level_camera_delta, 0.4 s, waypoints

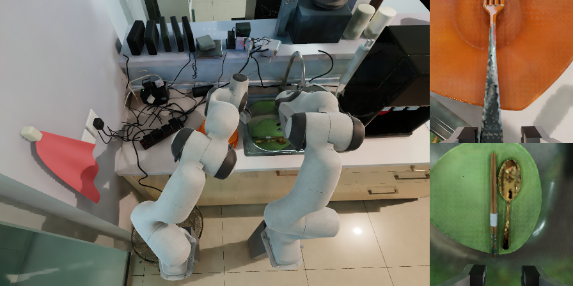R 336 1078 718, -42 91 1, 4 3 -100, 28. L 85 1019 760, -3 100 -1, -63 -2 78, 32. Camera 1095, -2 87 50, 100 2 0

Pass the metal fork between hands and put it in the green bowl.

R503478490496501499499 L504503496500500496499
